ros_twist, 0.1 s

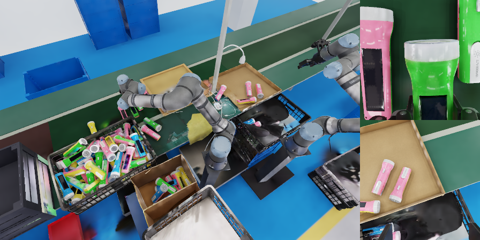R 378 -367 415, 47 -1 -88, 1 -100 2, 87. L 524 856 68, 0 0 -100, 34 -94 0, 42. Camera -461 643 1186, 58 -11 -81, -18 -98 0

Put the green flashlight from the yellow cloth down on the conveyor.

right_twist: {linear: {x: 0.000, y: 0.000, z: 0.000}, angular: {x: 0.00, y: 0.00, z: 0.00}}
right_gripper: {position: 0.087}
left_twist: {linear: {x: -0.002, y: 0.001, z: -0.046}, angular: {x: 0.00, y: 0.00, z: 0.00}}
left_gripper: {position: 0.002}
